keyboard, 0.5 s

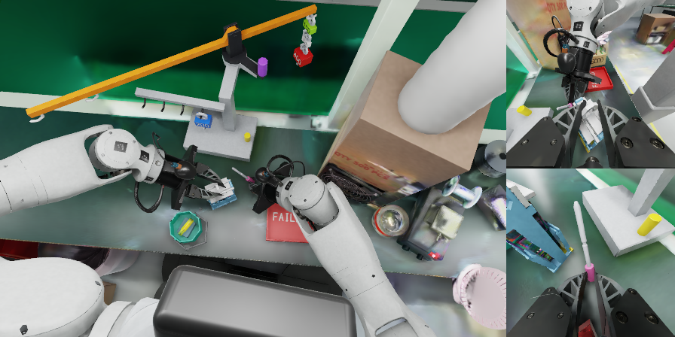R -5 889 222, -54 76 36, 55 -1 83, 13. L -76 775 173, 78 60 -16, -21 1 -98, 24. Camera 907, 0 96 28, 100 0 0

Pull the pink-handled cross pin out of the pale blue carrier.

R> f1 s1 z13 L> f1 s1 x24
